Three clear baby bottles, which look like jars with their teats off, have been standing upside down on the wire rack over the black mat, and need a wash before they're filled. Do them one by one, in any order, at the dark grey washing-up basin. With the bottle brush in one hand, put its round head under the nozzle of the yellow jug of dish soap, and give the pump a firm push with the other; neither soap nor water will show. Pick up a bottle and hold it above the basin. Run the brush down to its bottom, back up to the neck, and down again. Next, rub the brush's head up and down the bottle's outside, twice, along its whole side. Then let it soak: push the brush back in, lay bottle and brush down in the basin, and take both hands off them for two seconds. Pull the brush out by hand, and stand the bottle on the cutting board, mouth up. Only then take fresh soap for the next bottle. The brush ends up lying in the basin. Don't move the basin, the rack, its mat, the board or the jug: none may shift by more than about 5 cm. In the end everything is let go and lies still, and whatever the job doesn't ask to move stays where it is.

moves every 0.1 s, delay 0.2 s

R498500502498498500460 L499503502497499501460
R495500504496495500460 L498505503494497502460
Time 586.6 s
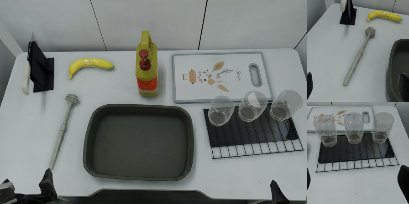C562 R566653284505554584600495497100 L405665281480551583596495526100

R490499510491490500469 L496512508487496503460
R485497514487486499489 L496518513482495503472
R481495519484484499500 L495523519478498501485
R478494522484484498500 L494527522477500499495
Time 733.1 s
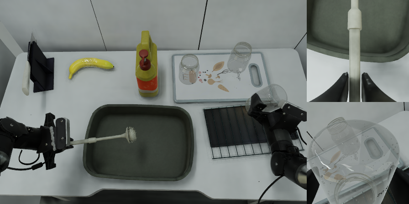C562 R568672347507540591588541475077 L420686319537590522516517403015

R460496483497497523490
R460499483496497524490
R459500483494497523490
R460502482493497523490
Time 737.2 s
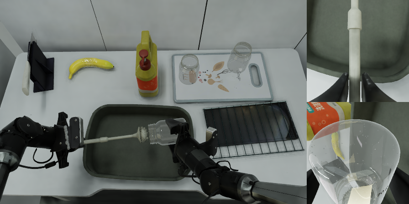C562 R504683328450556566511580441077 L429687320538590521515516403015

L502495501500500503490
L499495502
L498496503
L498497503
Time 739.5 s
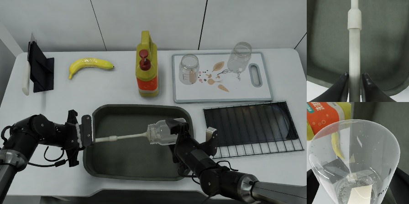C562 R504683328450556566511580441077 L436685320535591521514517402015

L500502501
L500502501
L500502501
L500502501
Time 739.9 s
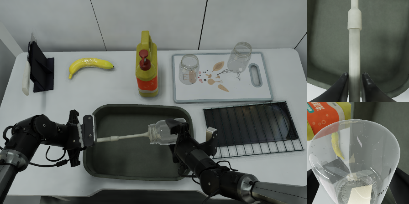C562 R504683328450556566511580441077 L437685320535591521515517402015

L500502500
L500502500
L500502499
hold
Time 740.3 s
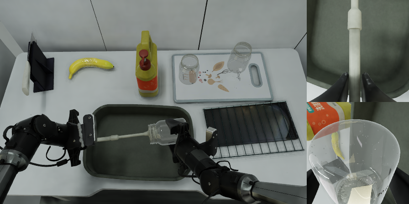C562 R504683328450556566511580441077 L437685321535591521515517403015

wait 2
L505501500
L510501500
L521501502
L530500504
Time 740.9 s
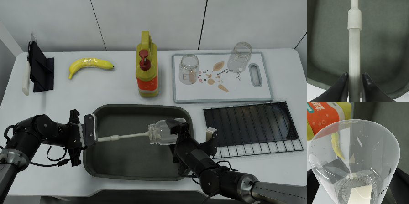C562 R504683328450556566511580441077 L438685320535591521515517402015

L536499506
L539498508
L539497509
L539497509
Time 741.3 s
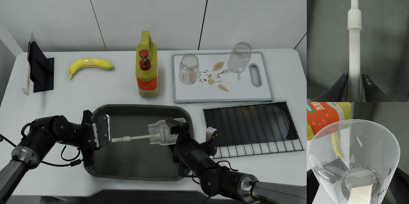C562 R504683328450556566511580441077 L447686320535592519514515402015

L530496509
L523496508502499498490
L507496506
L496496504
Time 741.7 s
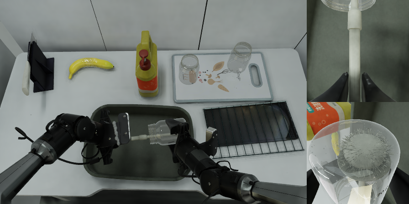C562 R504683328450556567511580441077 L459687322534592519514515402015

L482495501
L469495499
L461495495501500500490
L458496492
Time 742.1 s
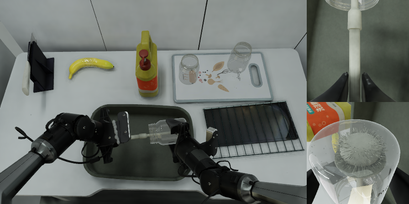C562 R504683328450556567511580441077 L455686323535591521516517403015

L459497489
L459497489
L468497491
L476497493
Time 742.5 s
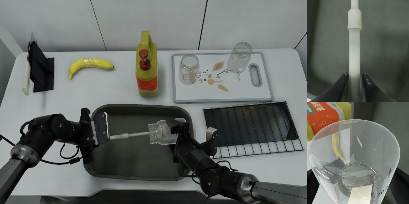C562 R504683328450556567511580441077 L441686322534592521515517403015

L494497495
L507497497
L523497500
L534497502
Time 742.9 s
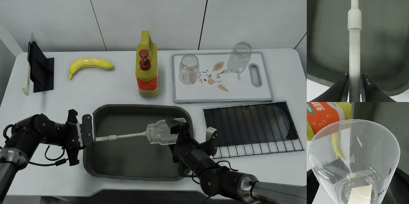C562 R504683328450556567511580441077 L436686321534592521515517403015

L540498505
L541497509
L541497510
L541497510
